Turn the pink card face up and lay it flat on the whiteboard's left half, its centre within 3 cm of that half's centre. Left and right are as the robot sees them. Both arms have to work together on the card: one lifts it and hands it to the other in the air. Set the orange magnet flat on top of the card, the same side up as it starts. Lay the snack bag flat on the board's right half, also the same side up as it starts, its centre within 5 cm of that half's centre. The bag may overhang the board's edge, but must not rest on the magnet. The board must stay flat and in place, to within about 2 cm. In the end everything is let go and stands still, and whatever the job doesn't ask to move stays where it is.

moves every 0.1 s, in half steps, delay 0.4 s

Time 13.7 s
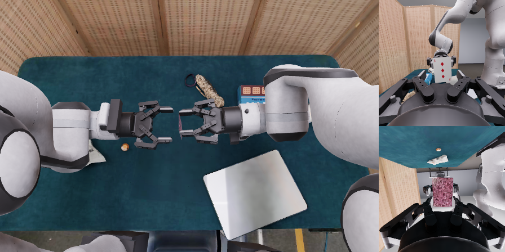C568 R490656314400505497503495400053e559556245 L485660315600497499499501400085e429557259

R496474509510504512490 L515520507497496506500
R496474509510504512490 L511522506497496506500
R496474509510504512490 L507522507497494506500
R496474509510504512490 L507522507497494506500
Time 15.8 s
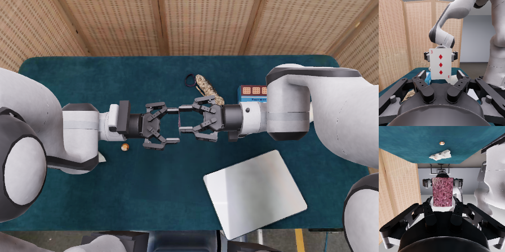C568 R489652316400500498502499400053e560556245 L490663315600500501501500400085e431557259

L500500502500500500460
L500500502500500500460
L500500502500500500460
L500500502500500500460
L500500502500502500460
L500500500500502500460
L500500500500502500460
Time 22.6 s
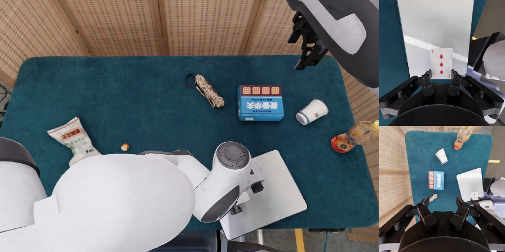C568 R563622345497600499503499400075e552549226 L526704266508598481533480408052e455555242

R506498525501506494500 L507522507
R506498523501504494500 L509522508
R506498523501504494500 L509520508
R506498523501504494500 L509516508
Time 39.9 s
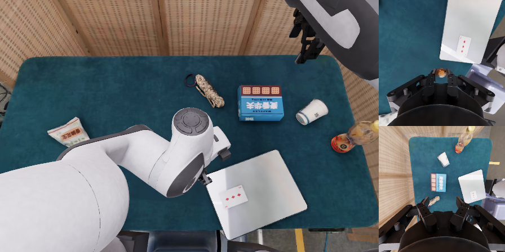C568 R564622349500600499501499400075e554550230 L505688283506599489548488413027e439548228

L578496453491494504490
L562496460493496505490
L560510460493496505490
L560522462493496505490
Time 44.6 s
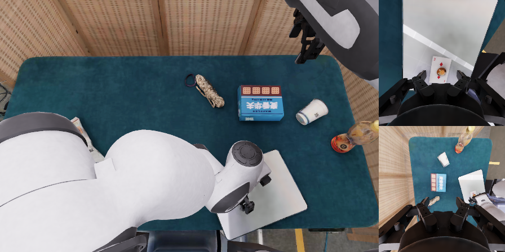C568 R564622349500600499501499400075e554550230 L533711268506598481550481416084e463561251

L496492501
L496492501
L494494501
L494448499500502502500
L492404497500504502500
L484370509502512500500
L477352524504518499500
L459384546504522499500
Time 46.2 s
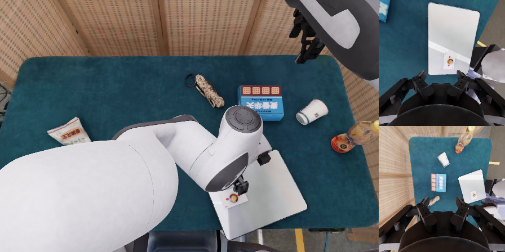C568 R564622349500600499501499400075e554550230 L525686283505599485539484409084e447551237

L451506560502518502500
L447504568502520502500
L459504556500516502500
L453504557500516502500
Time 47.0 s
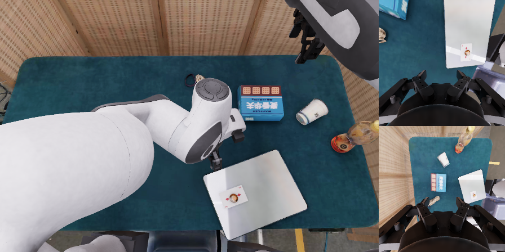C568 R564622349500600499501499400075e554550230 L510686301504599487528486405084e444551240

L436508537502518502500
L424508539502520502500
L436508529502516502500
L427506521502516502500
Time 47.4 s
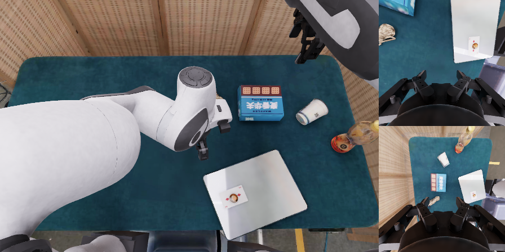C568 R564622349500600499501499400075e554550230 L501686308503599488522487403084e442551242

L419506512502520500500
L407504510502522500500
L424502507504518501500
L420500502504518501500
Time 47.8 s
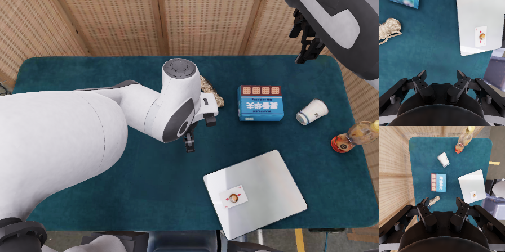C568 R564622349500600499501499400075e554550230 L491687314502599488516488402084e440551243

L417500497506520501500
L407502496506522499500
L426502495506518499500
L420502492506516499500
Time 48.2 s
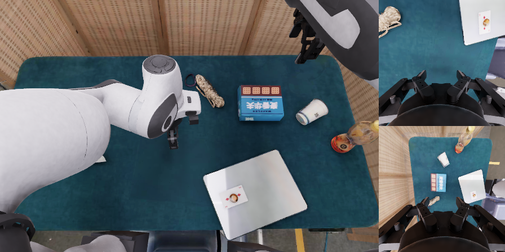C568 R564622349500600499501499400075e554550230 L480687316502599488509488401084e438550241

L417502487506518499500
L407502483508520499500
L425502487506516501500
L422502482508516501500
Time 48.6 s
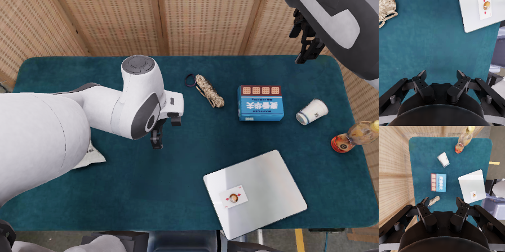C568 R564622349500600499501499400075e554550230 L468687316502599489502489401084e435549238

L420500480508518499500
L411502478508518499500
L426500481506516499500
L425500478506516501500
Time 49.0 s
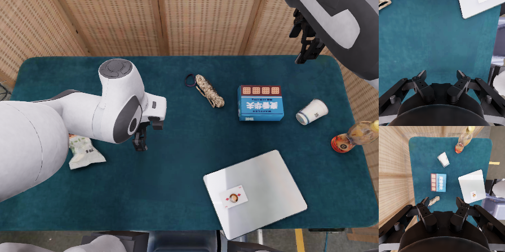C568 R564622349500600499501499400075e554550230 L456687314501599490496490401084e432548234

L421500478506516501500
L411502476508518499500
L428502481506516499500
L424502480506516499500
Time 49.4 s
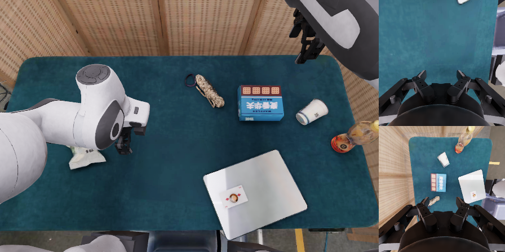C568 R564622349500600499501499400075e554550230 L445687312501600491490491401084e429548230

L423500478506516501500
L412500478508518501500
L430502481506516501500
L428504481506516499500
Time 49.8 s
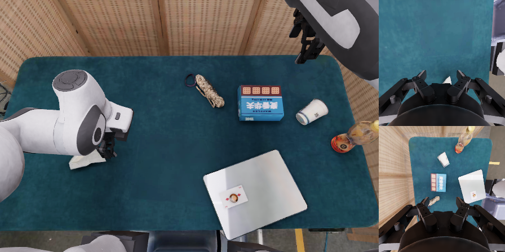C568 R564622349500600499501499400075e554550230 L434687309501600492485492402084e426547226

L425508478508520499500
L418512479508520499500
L430512481506518501500
L452526485506514501500
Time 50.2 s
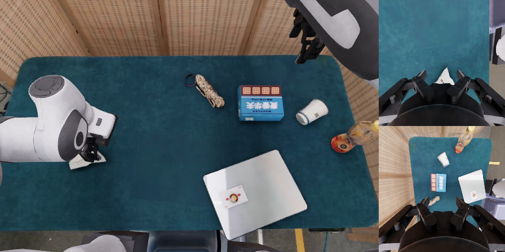C568 R564622349500600499501499400075e554550230 L422687306501600493479493402084e424547222

L473534491506514501500
L485542495504512501500
L487546496502510502500
L486544499502510502500
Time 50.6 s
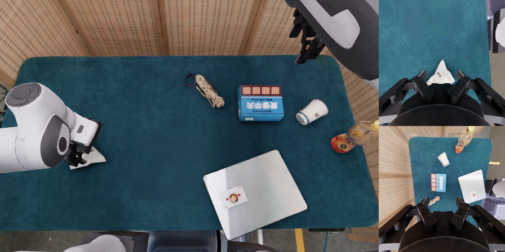C568 R564622349500600499501499400075e554550230 L411688304501600495473496404084e423547221

L488540500502508502500
L487536502502508500500
L490534500502508500500
L492532501502508500500
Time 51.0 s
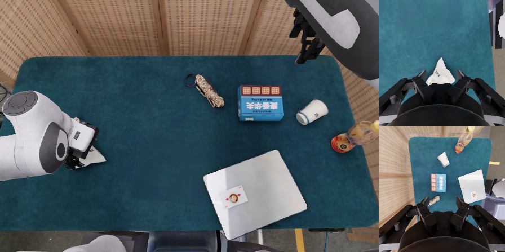C568 R564622349500600499501499400075e554550230 L410693303501600497470497405084e422547224

L494530501500506500500
L496524501
L497518504
L499514506
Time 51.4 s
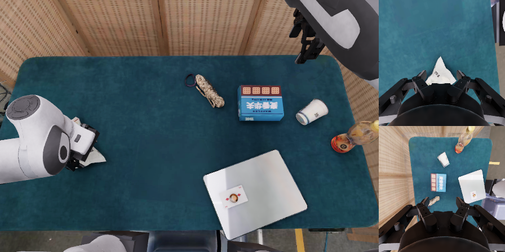C568 R564622349500600499501499400075e554550230 L409696303500600497468498405084e422548228

L499510506
L499510506
L499510506
L499510506
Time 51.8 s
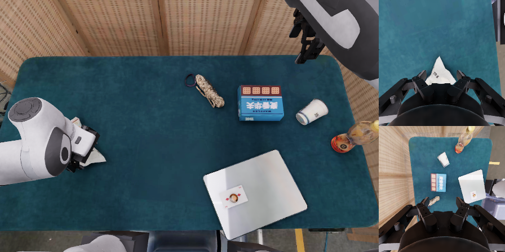C568 R564622349500600499501499400075e554550230 L408698302500600496467497406084e422548231

L499510506
L499510506
L499510506
L501508504
L501504504
hold
L499498504
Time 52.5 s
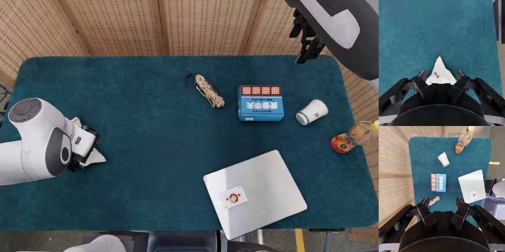C568 R564622349500600499501499400075e554550230 L408699302501600497466498406084e422548231

L499498504
L499498504
L499498504
L499498504
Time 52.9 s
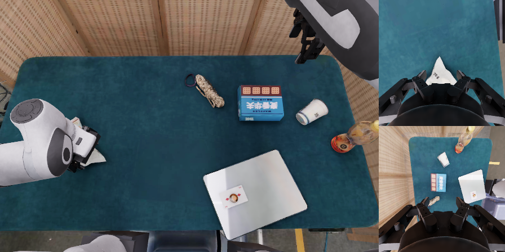C568 R564622349500600499501499400075e554550230 L408699302500600497466497406084e422548233

L499498504
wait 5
L498518502502500500500
L495536503
L495552503504498501500
L494562501
L494552499
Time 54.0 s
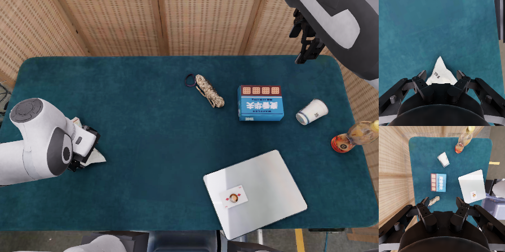C568 R564622349500600499501499400075e554550230 L408699303501600498466498406084e422549234

L496546497
L500538502
L501534504
L505526505
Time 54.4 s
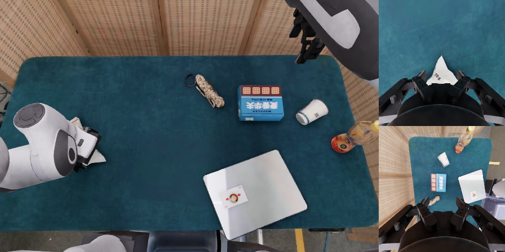C568 R564622349500600499501499400075e554550230 L407706303501600500467500406084e423550241

L505524505
L503522505
L501522504
L499524504
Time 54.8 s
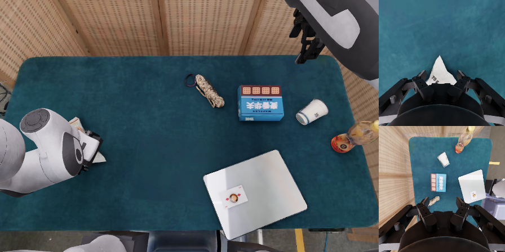C568 R564622349500600499501499400075e554550230 L407711303500600499467499406084e424552249

L500522502
L500516502
L502510502
L501506504
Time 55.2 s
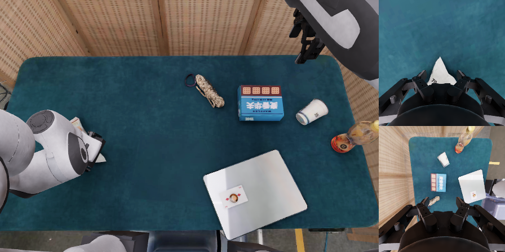C568 R564622349500600499501499400075e554550230 L407713303500600499467499406084e424554253

L501502504
L501502504
L502502502
L504502503
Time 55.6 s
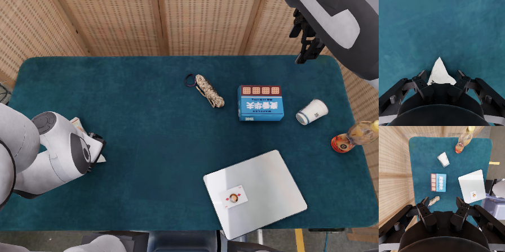C568 R564622349500600499501499400075e554550230 L407715303500600499466499406084e424555255

L504502503
L504502503
hold
hold
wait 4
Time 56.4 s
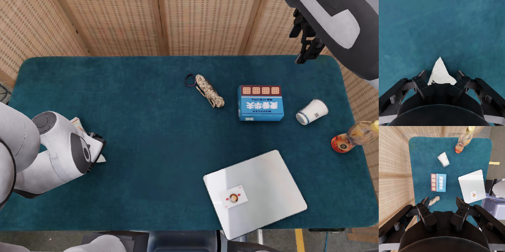C568 R564622349500600499501499400075e554550230 L407715303500600499466499406084e424555255

hold
L500500500500500500460
L500500500500500500460
L500500500500500500460
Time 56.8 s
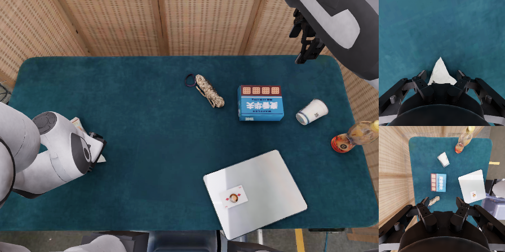C568 R564622349500600499501499400075e554550230 L407715304500600499466499406084e424555256

L500500500500500500460
L498500498500500500460
L498500500500500500460
L498500498500500500460
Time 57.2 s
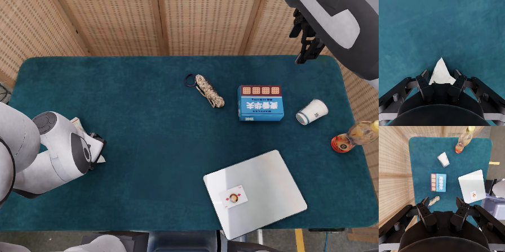C568 R564622349500600499501499400075e554550230 L407715304500600499466499406063e424555256

L497502491500498500464
L497502491498498500466
L497502491498500500466
L497502491498500500466
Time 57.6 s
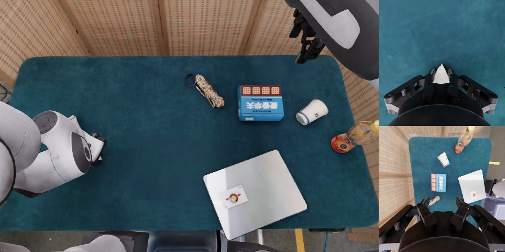C568 R564622349500600499501499400075e554550230 L408715305500600500466500406034e424555256

L497502491
L497502491
L497502491
L497502491
L497502491
L497502491
L497502491
L497502491
L497502491
L497502491
L497502491
L497502491
L497502491
L497502491
L497502491
L497502491
L497502491
L497488491
L497474491
L497456491
L501438492
L510420492
L514410490
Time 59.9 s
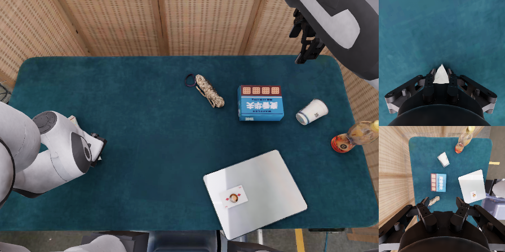C568 R564622349500600499501499400075e554550230 L407715305500600500466500406034e424554254

L515426484
L516448480
L514470476
L512484476
